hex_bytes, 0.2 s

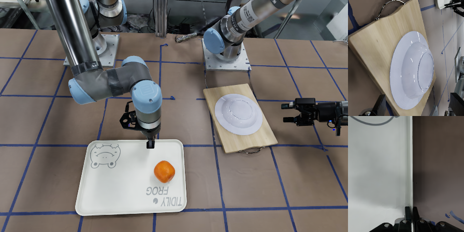R -49 685 280, 0 100 0, -4 0 100, 6. L 478 603 373, -79 56 26, -53 -83 17, 88. Camera 710, 5 87 50, 100 -6 0

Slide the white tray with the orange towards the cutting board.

7CE8807F7800800800FF7800800800800800800005
